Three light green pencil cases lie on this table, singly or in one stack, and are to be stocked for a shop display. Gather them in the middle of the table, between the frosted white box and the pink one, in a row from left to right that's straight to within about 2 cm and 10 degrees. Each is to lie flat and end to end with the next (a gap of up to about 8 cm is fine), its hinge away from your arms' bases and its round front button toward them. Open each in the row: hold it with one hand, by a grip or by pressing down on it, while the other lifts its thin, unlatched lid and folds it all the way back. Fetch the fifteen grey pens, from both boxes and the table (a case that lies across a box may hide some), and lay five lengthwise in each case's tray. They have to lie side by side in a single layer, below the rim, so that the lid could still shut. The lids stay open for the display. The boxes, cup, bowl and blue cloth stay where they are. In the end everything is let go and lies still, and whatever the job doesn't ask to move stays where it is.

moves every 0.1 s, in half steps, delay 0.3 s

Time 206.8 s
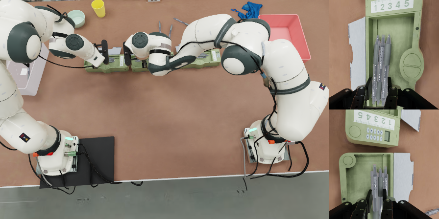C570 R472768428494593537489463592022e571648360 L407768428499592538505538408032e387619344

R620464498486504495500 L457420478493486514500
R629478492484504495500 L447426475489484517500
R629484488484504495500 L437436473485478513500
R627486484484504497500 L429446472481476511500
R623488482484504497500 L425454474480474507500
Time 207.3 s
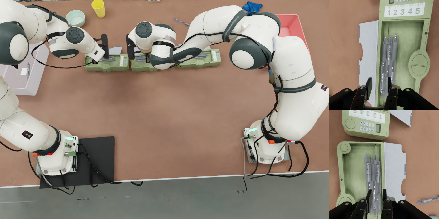C570 R482760431495595531491468594022e577641361 L406759431494593537509538408032e382615339

R621486482484504497500 L425462474476474501494
R623486484486504497500 L429464478474474495494
R621486486486504497500 L435464483474476491495
R621486486486504497500 L443466485475480489500
R621486484486504497500 L451468484473482485500
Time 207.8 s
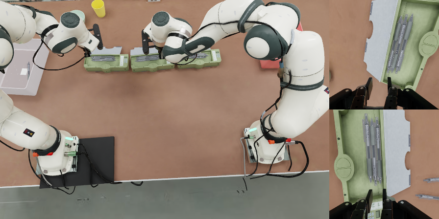C570 R501761432497598521493479598022e588634363 L393751431486596526525529408026e377611333

R617486484486504497500 L457472482473482483500
R619486484486504497500 L455472480469480478500
R619486484486504497500 L451470480467478474500
R593486483490504498500 L467476480475486479500
R581488480492502498500 L457476480483482485500
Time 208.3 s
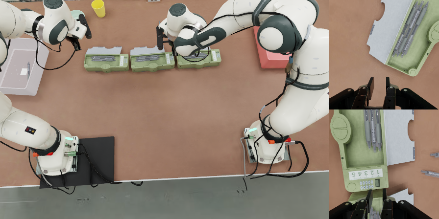C570 R518762434499599512495488599022e596629365 L383747433490599513540516410026e374610332

R571490477492502496500 L447478475489476489500
R565492477492502496500 L445480469491474490500
R565494479494502496500 L434478463492468492500
R565494481494502496500 L430474457494464492500
R561494479494502496500 L438474455494466492500
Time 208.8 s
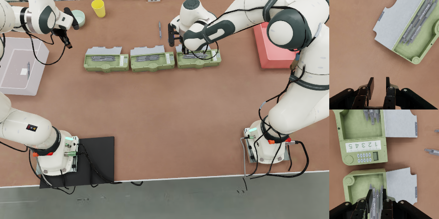C570 R532763435498600505497495600022e603626365 L369744433496600503555504417026e371610332

R555492479494502496500 L437476447494464492500
R549492478496502496500 L437480439494464490500
R545490478 L443484437494466490500
R539488478 L441486431496466490500
R535486478 L441488429496464490500
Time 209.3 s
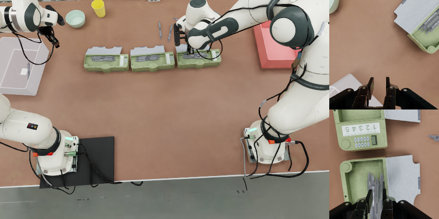C570 R538765435499600502498498600022e605626366 L354741431496600502571504430026e367610330

R531484479 L447488429496466492500
R527482479 L448490427496464492500
R525482479 L446490427496464492500
R523482479 L449492429496466492500
R523482481 L445492429496466492500
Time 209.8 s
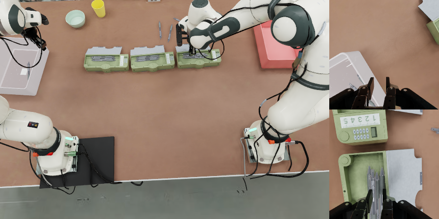C570 R541766435499600500498500600022e606626366 L336740425496600501587504450026e363609327

R521484483 L443492429498466492500
R517488487 L449492431498468494500
R508492492 L449500431498466494500
R502498496 L449506431498466494500
R498504502 L453510438498468494500
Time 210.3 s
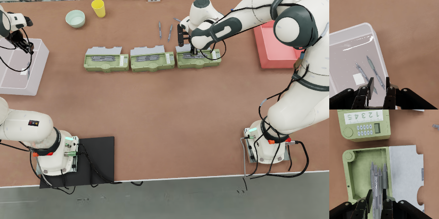C570 R544764433500600501498499600022e607624364 L321740417497600501596503472026e360608324

R496506504 L459532444498468494500
R496506506 L466552452500466494500
R494506506 L476564461500468494500
R494506504 L491586470500464492500
R494506504 L503596478498464492500
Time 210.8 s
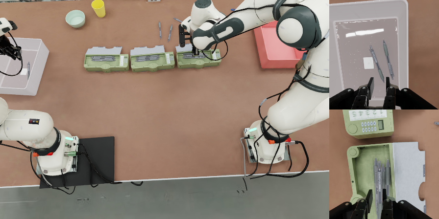C570 R545763432501600501498499600022e608622363 L307742409497600500600503494026e358608325

R494506504 L511598485498464494500
R494506504 L515574487498476494500
R494506504 L518564491498484494500e490518540
R494506504 L522552493500490494500e489516529
R494504504 L522544495502490492500
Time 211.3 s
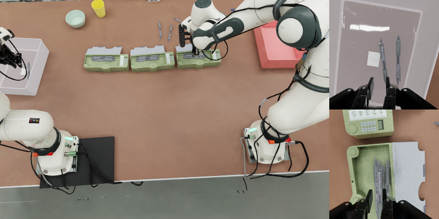C570 R545763432501600501498499600022e608622363 L303755406497600500599503513026e357611333

R496502506 L520540493502492492500
R496500506 L520536493500492492500
R498500504 L520532493500496492500
L520530493500496492500
L518526495500496492500
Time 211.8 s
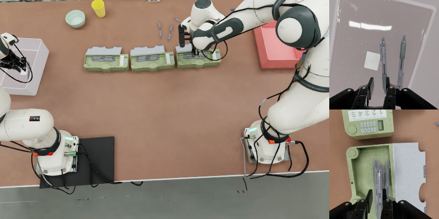C570 R544763432500600501498499600022e608623363 L303764405497600499598503519026e356615340

L518526495500498492500
L516524497500498492500
L516520497502500494500
L516514499502500494500
L516510497500500492500
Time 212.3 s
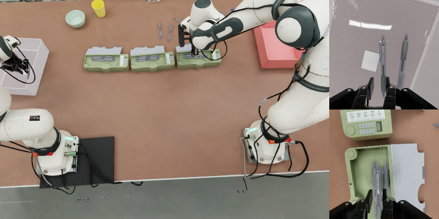C570 R544764433500600501498499600022e607623364 L304768405497600499597503522026e355617343

L518506497500500492500
L518504497500500492500
L518504495500500492500
L516504495500502492500
L512504493500502494500
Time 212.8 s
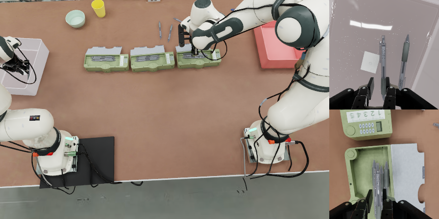C570 R544764433500600501498499600022e607623364 L303769405496600499597504523026e355617344

L508502492
L506500492
L504500494
L504498496
L504498498
